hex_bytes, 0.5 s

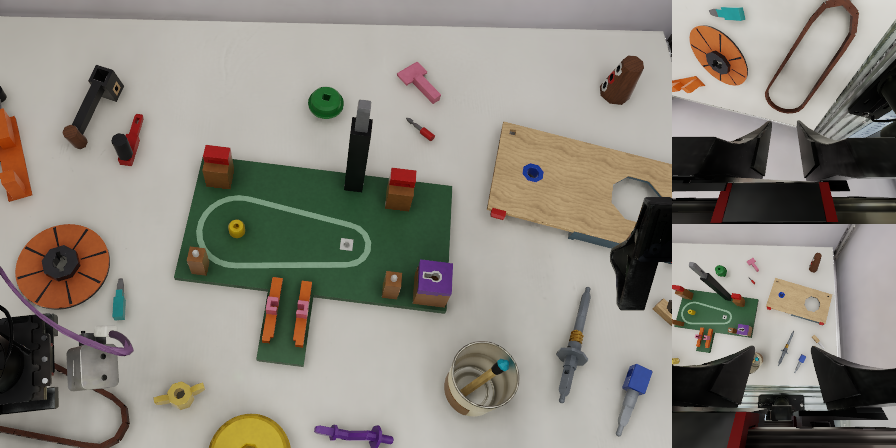R 327 557 254, -1 56 83, 100 0 1, 91. L -334 745 186, -4 97 23, 13 23 -97, 41. Camera 863, 4 90 44, 100 -4 0

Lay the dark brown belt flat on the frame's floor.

8008008008008008000007FC8DD9137078369A28F7
